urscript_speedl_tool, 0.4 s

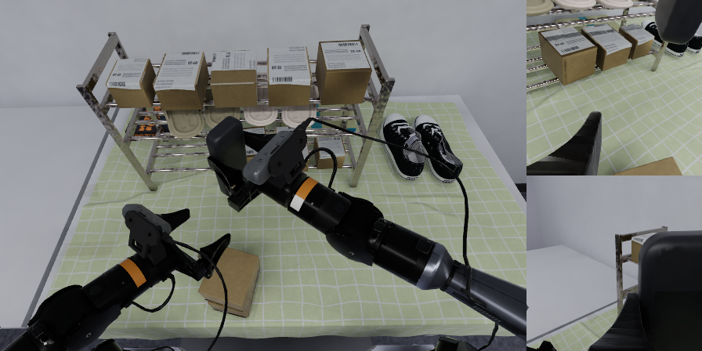R -64 338 291, -79 -1 61, 61 1 79, 62. L -125 473 220, 58 38 72, 81 -15 -57, 99. Camera 749, -3 82 58, 100 3 0

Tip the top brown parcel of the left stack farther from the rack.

speedl(in_tool([0.001, 0.103, -0.096, -0.25, 0.00, -0.01]), a=5) # right
rq_move(201) # right
speedl(in_tool([-0.058, 0.018, 0.029, 0.03, -0.46, -0.13]), a=5) # left
rq_move(0) # left
